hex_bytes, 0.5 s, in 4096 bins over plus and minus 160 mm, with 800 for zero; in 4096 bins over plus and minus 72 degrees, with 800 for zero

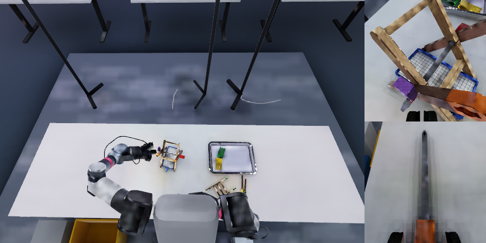R -86 1370 191, -76 65 4, 6 0 100, 35. L -207 1249 519, 78 57 27, 33 0 -95, 0. Camera 1400, -1 85 53, 100 1 0

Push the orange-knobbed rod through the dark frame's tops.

7D080184980080080035E80080F8158037FE7FEFFF
